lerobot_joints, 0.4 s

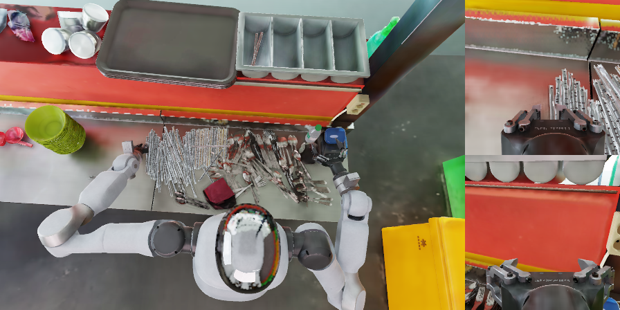R joints -104 57 71 134 41 -33 -23, 425 -339 280, 93 26 -25, 28 -96 3, 102. L joints 153 -6 -80 -104 -98 16 -19, 451 512 25, 61 8 -79, 14 -99 0, 25. Camera 15 37 1315, 30 1 -95, 5 -100 1
{"right_j1.pos": -103.6, "right_j2.pos": 57.4, "right_j3.pos": 71.1, "right_j4.pos": 134.0, "right_j5.pos": 41.4, "right_j6.pos": -33.1, "right_j7.pos": -22.9, "right_grip.pos": 100, "left_j1.pos": 152.7, "left_j2.pos": -5.9, "left_j3.pos": -80.1, "left_j4.pos": -104.2, "left_j5.pos": -97.8, "left_j6.pos": 16.4, "left_j7.pos": -19.1, "left_grip.pos": 25}

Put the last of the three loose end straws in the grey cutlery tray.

{"right_j1.pos": -103.6, "right_j2.pos": 57.4, "right_j3.pos": 71.1, "right_j4.pos": 134.0, "right_j5.pos": 41.4, "right_j6.pos": -33.1, "right_j7.pos": -22.9, "right_grip.pos": 100, "left_j1.pos": 153.1, "left_j2.pos": -4.1, "left_j3.pos": -79.2, "left_j4.pos": -103.0, "left_j5.pos": -98.8, "left_j6.pos": 14.9, "left_j7.pos": -19.2, "left_grip.pos": 24}
